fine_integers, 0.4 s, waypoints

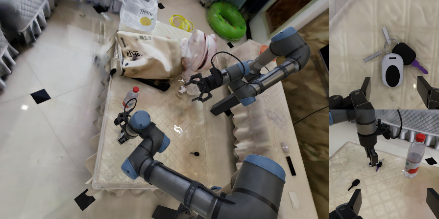R 449 102 294, 43 70 -57, 85 -53 0, 87. L 546 405 34, 0 -1 -100, -15 -99 1, 65. Camera 542 692 957, -6 -53 -84, -77 -52 38
44933,10201,29415,-21407,-11847,-11153,8718,54587,40509,3384,31268,-2282,-49,6511

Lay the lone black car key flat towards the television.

44909,10222,29432,-21404,-11828,-11170,8760,47465,37109,6637,31209,2937,-56,8729
